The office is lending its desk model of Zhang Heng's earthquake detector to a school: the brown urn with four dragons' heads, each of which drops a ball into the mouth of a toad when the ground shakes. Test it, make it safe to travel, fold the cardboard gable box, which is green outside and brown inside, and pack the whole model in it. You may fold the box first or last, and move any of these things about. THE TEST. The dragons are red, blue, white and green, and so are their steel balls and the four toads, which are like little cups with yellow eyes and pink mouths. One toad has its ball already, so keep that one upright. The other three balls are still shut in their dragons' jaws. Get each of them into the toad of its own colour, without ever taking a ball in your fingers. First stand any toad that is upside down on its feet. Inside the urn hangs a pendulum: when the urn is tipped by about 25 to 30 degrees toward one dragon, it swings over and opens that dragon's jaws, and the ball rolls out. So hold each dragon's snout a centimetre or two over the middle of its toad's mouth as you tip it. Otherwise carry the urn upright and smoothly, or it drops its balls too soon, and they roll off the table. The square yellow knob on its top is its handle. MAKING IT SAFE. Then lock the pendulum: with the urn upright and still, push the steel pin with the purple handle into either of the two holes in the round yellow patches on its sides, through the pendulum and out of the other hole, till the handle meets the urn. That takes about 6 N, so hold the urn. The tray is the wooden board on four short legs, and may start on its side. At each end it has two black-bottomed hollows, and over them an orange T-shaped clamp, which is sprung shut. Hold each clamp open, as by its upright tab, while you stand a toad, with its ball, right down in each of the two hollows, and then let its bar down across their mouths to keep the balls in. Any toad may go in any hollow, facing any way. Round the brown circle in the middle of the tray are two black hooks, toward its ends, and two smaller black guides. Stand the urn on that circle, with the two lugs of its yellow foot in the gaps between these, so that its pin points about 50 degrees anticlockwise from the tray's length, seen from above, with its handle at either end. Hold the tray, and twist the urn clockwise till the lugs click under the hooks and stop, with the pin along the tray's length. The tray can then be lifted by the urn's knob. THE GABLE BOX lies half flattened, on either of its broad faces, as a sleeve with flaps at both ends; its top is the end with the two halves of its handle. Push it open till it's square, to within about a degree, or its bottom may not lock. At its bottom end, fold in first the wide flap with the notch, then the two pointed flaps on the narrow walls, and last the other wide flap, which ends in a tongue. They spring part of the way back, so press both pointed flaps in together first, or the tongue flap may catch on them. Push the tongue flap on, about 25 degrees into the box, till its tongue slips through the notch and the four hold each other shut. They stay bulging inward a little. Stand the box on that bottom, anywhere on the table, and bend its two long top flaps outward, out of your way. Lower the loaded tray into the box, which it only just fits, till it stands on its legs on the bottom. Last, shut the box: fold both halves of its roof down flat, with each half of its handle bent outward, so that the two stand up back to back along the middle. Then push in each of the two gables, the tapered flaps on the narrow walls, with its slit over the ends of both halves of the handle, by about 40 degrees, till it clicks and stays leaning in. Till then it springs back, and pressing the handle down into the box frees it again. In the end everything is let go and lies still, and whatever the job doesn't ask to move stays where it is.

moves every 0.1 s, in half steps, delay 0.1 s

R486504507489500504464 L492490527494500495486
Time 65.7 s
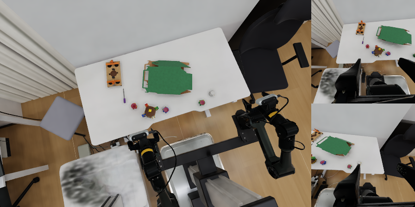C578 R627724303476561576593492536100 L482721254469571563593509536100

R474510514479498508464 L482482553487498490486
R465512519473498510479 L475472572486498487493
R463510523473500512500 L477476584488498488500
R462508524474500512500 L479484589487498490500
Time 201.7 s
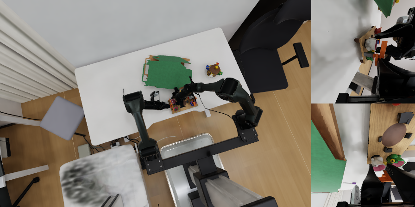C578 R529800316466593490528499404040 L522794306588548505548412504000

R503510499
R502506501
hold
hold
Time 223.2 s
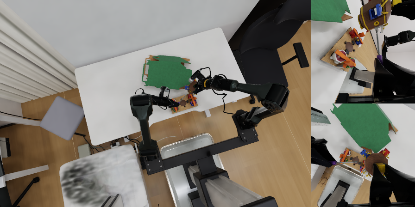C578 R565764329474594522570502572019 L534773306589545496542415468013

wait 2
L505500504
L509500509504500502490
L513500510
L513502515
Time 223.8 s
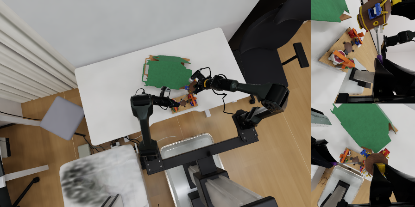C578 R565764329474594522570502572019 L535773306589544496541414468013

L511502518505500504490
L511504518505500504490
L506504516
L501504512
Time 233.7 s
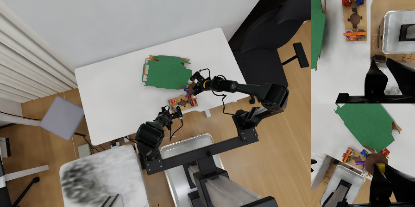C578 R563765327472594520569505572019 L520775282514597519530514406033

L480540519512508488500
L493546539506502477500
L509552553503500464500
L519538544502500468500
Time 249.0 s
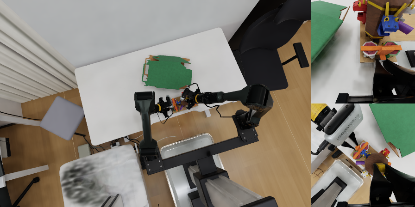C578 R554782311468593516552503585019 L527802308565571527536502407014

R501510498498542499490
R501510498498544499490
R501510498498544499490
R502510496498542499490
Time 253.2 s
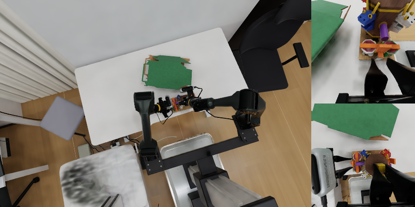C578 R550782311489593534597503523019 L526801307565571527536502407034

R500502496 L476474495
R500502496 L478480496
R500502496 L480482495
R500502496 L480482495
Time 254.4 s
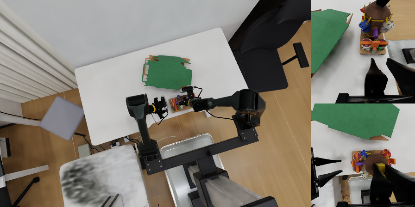C578 R550782311489593534597503523019 L518792305565571527535503406034

R500502496 L495498502
R500502496 L495498502
R500502496 L495498502
R500502496
R500502496
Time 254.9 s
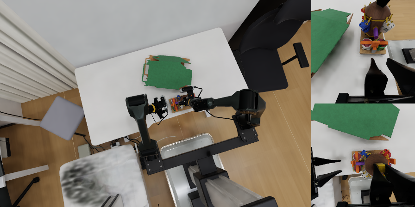C578 R550782311489593534597503523019 L518792305565571527535503407034

R500502496
R500502496
hold
R510472502500496500490
R519442507498494499490
R543444522499490497490
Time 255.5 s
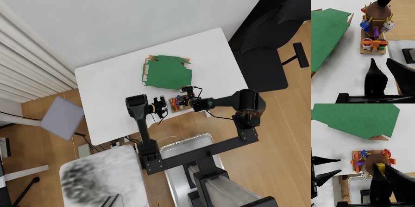C578 R551782311489594533597503524019 L518792305565571527536503407034

R559448538501490498490
R551452548504488502490
R546454554504488506490
R541454554504488511490
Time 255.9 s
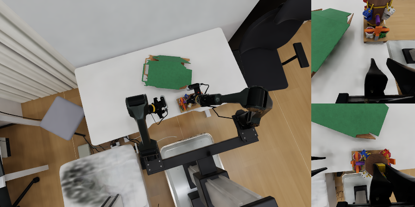C578 R565781314495596528596497527019 L518792305565571527536503407034

R536456550505488513490
R536456552507490514490
R536456556509492515490
R530454555509494515490
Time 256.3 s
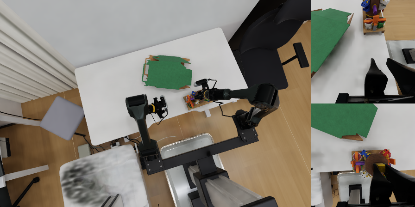C578 R577780320496597526595496529019 L518792305565571527536503407034

R530454558510498516490
R531454561510500518490
R528456559512500517490
R529456562514502517490
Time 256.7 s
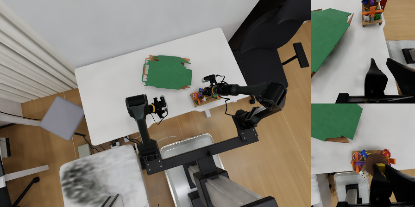C578 R590779326498597524596496527019 L518792305565571527536503407034

R529454566514504517490
R526454567517504516490
R530454569517506515490
R535456573517508515490
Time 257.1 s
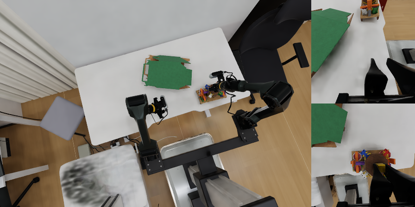C578 R601779331498597523598497521019 L518792305565571527536503407034

R533456572518508513490
R536456576520510514490
R540454580521512512490
R538454579524510511490
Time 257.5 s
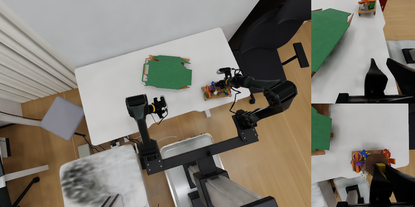C578 R611778337499598522599498511019 L518792305565571527536503407034

R541454583524510509490
R545452589524512509490
R541452592524510509490
R546454596527510508490
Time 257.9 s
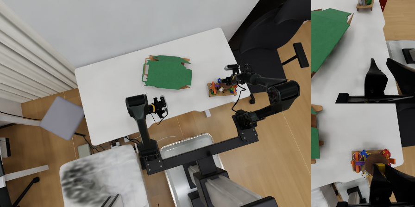C578 R621778342500598522600499502019 L518792305565571527536503407034

R550454596528510506490
R551454594529510504490
R550456596530508501490
R547460594530506501490
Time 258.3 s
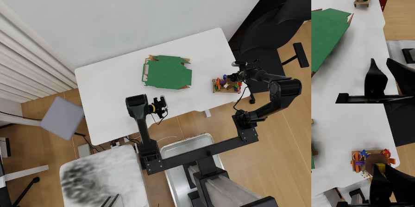C578 R631778348500597523600502493019 L518792305565571527536503407034

R531458585530502501490
R514466575529500500490
R502476567527498499490
R499482565527498499490
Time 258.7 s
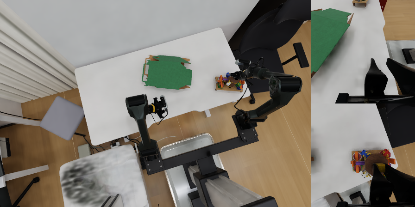C578 R636780351500597524599502489019 L518792305565571527536503407034

R498480563527496499490
R498486563527496499490
R497484565527496499490
R497490565527496499490
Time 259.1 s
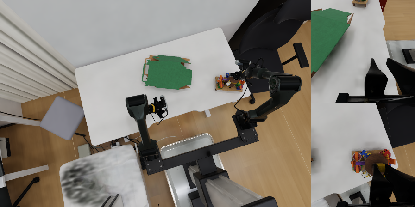C578 R636781352501597525599502489019 L518792305565571527536503407034

R498496563527496499490
R496502562526498501490
R497504560524498500490
R500500500500500500490
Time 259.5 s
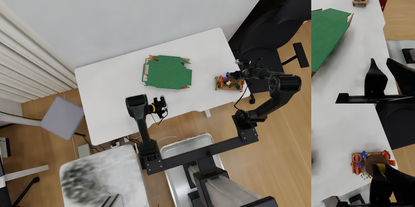C578 R636781353501596528599502490019 L518792305565571527536503407034

R500500500
R501504498
hold
R501500498
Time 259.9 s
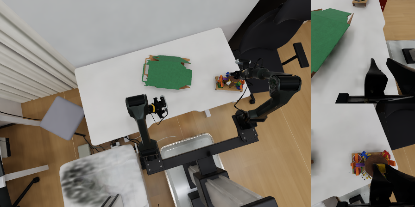C578 R636781354501596528599502489019 L518792305565571527536503407034

R501498498
R500496500
R500494500
R500492500
R501492498
R501492498
R500492496503498499490
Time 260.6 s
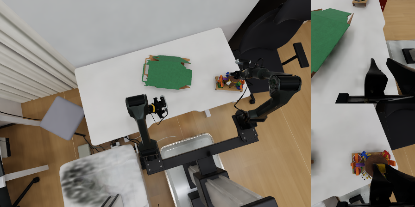C578 R636781354501596528599502489019 L518792305565571527536503407034

R500492491507496499490
R500494487510496498490
R499492488512496497490
R499492488512494497490
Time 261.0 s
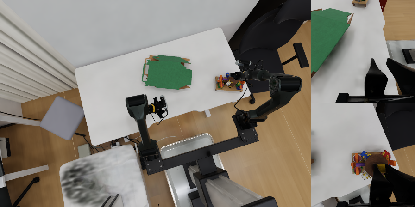C578 R636781352501595531599503489019 L518792305565571527536503407034

R499492488512494497490
R501492489511494496490
R501492489512494497490
R501490489513494495490
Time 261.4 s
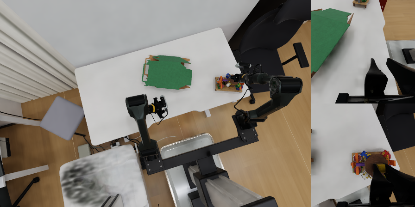C578 R636782350500593536600503491019 L518792305565571527536503407034

R500490491515494496490
R499490493516494494490
R500490496516496494490
R501488498511496496490
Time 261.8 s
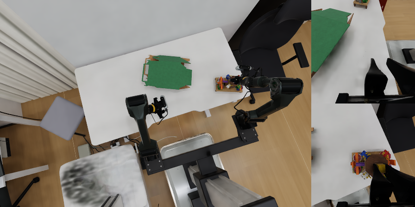C578 R636782348500591541600503493019 L518792305565571527536503407034

R501490503508496497490
R500490504505496498490
R500490504505496498490
R500490504503496497490
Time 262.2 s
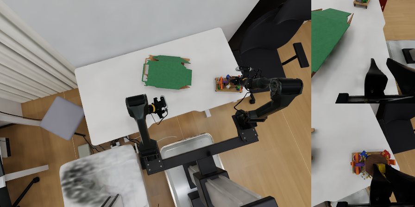C578 R636782347501590543600502493019 L517792305565571527536503407034

R500490504503496497490
R500490504503494497490
R500490504505494498490
R500490504505496498490
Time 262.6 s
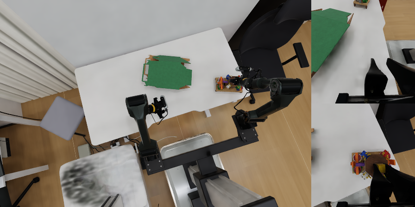C578 R636782347501590543600502493019 L517792305565571527536503407034

R500490504
R500492504
R499492506
R499492506
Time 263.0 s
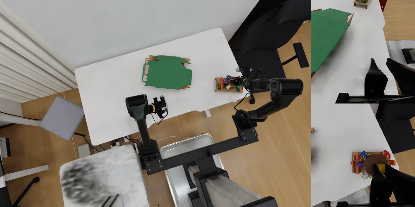C578 R636782346501590543600502493019 L518792305565571527536503407034

R498494508
R498494508
R498494508
R498494508
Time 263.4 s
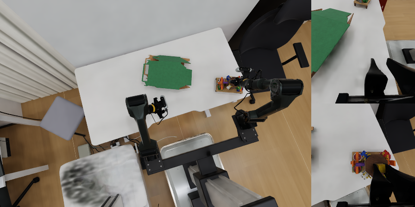C578 R636782346501590543600502494019 L517792305565571527536503407034

R498496508
R498496508
R498496508
R499496506
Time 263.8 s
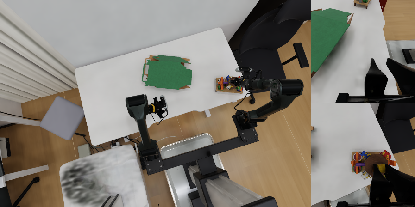C578 R636782346501590543600502494019 L518792305565571527536503407034

R499498506 L508496512499494513466
R499502506 L514494526496488527466
R499502506502500501528 L520494538495480535482
R499502506502500501528 L521494540493474534500
